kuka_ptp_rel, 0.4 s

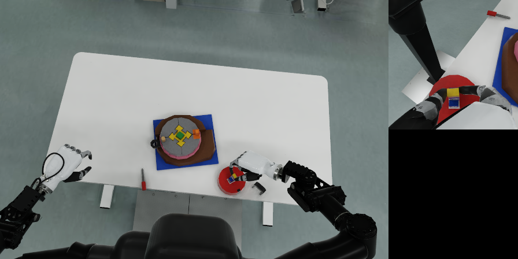R joints 66 -59 -12 89 -78 -5 35, 311 -162 94, -42 60 -68, 83 55 -3, 14, tips 10 131 185, 14 167 205, -4 127 155, -24 136 149, -45 144 144. L joints -69 104 26 -115 93 36 -18, 295 330 181, 26 -64 -72, 94 -1 35, 21, tips 14 109 200, 11 166 214, 23 124 157, 41 135 149, 59 146 140. Camera 66 -23 1223, 34 1 -94, 9 -100 2

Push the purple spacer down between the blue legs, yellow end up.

R: PTP_REL {A1 -0.83, A2 0.71, A3 -0.11, A4 -0.69, A5 0.04, A6 -1.47, A7 0.33}
R: GRIP(0.0)
L: GRIP(26.1)
